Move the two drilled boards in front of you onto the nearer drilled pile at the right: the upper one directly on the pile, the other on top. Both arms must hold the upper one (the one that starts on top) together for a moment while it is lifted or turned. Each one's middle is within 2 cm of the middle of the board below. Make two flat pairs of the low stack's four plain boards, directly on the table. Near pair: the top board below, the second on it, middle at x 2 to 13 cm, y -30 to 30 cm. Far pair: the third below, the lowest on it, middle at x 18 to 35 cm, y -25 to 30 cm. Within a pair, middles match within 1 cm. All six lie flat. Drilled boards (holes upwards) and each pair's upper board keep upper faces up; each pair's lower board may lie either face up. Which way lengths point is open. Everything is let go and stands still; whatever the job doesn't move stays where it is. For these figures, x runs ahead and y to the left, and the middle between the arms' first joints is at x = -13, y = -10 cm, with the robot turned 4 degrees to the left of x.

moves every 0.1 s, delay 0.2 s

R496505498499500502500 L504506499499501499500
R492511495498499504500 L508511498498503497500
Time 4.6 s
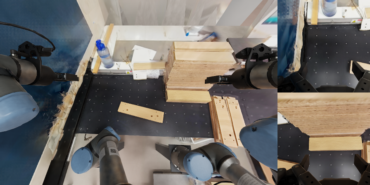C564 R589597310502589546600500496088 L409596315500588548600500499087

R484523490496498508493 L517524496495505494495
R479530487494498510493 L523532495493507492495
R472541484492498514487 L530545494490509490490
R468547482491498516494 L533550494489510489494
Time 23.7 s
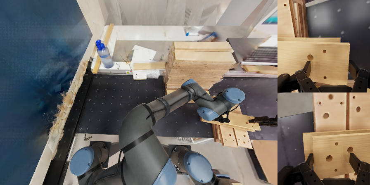C564 R698672272475597505406474520073 L627673288525597495405525520075

R499515500 L503514498
R498509500 L502508498
R498507499 L502507498
R501505499 L499504499
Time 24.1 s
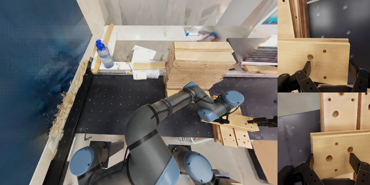C564 R701678272475597505405475520073 L629679288525597495405525520075

R504504498 L496503499
R504503499 L496501499
R503501499 L498498501
L500498501
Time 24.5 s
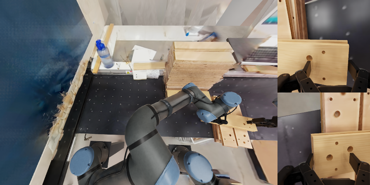C564 R701680272475597505406474520073 L629681287525597495405525520075

L500498500
hold
L501498500
hold
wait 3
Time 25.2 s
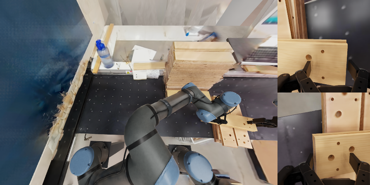C564 R702680272474597505406474520073 L628681288525597495405526520075

R501491500 L499491500
R502483500 L498483500
R495472508500499500500 L489472506
R487467516500498499500 L480467513500499500500
R468475533500496499500 L463476526500497500500
R457487543500496499500 L453489533500495500500
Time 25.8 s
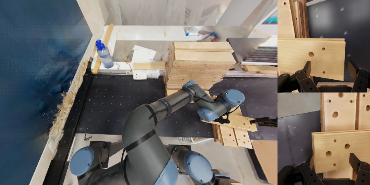C564 R701674273474596505406473520073 L626674288525597495405526520075

R448497550500495500500 L446498538500495500500
R449498550500495500500 L446498537500495500500
R448498550500495500500 L446498537500496500500
R448498550500495500500 L446498537500495500500
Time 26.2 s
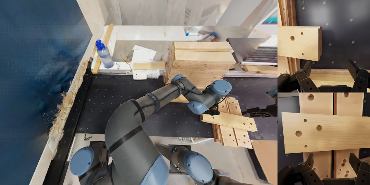C564 R686669288474597503405474515073 L609669300525597496404526515075

R448498549501495500500 L447497537500495500500
R448498549501495500500 L447498537500495500500
R449498549500496500500 L447499538500496500500
R449499549500496500500 L447500538500496500500
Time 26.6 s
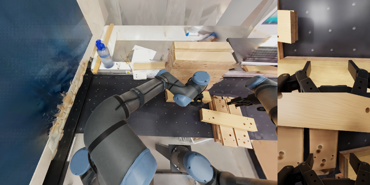C564 R667669306474597502404474509073 L590668313526597498404526509075

R456505544500497500500 L455505536500497500500
R463511540 L462511535
R475513528 L475513527
R482511520 L482511520
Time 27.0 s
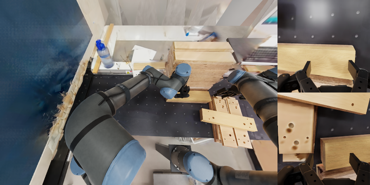C564 R650669323474597501404474504073 L572669327526597499403526504075

R491506508 L492508509
R495503504 L496506504
L499504500
L499503499
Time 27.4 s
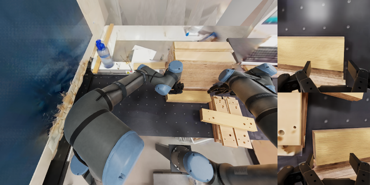C564 R644672330474597501404474504073 L566671333526597499404526504075

L499502500
hold
hold
hold
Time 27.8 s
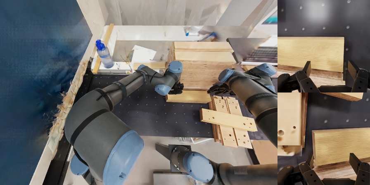C564 R644672330474597501404474504073 L566672333526597499403526504075

hold
R499508500 L501510500
R497517501 L503519501
R496526501 L503528500
R497529500 L503530500
R498523500 L502524499
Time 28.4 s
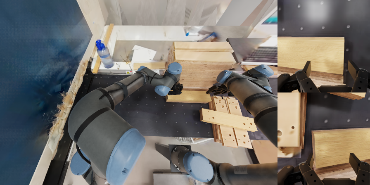C564 R643676330474597501404474504073 L567676334526597499403526504075

R498516500 L502517500
R497509500 L503509499
R497508500 L504507499
R496504500 L504503499
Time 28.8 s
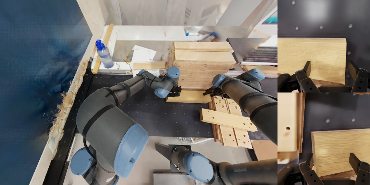C564 R642684331474597501404474504073 L567684334526597499403526504075

R496501500 L504499500
R497497500 L504496500
R498494500 L504494500
R496485498 L503485497
